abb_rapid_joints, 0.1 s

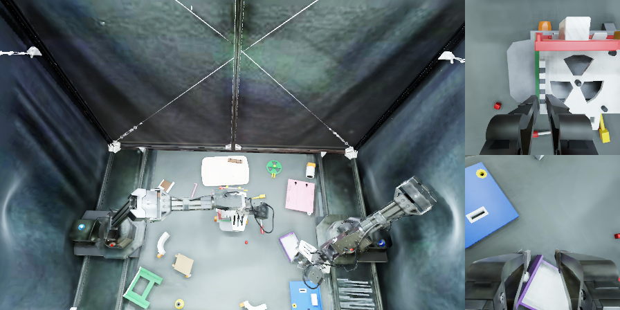R joints 33 -35 73 -19 18 -10, -106 -265 71, -21 50 -84, 54 77 33, 29. L joints 8 32 -21 0 77 10, 69 -19 99, 0 1 -100, 100 -5 0, 6. Camera -212 12 1254, 44 -1 -90, 2 -100 2
T_ROB_R: MoveAbsJ [33.0,-34.7,73.4,-18.7,18.4,-10.1], vmax, fine, tool0;
T_ROB_R: g_MoveTo 29.0;
T_ROB_L: MoveAbsJ [7.8,32.2,-20.5,0.0,77.4,9.7], vmax, fine, tool0;
T_ROB_L: g_MoveTo 6.0;

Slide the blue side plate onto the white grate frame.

T_ROB_R: MoveAbsJ [44.8,-28.0,66.7,-14.7,27.6,-13.9], vmax, fine, tool0;
T_ROB_R: g_MoveTo 29.5;
T_ROB_L: MoveAbsJ [7.5,32.4,-20.9,0.1,77.3,9.5], vmax, fine, tool0;
T_ROB_L: g_MoveTo 0.0;
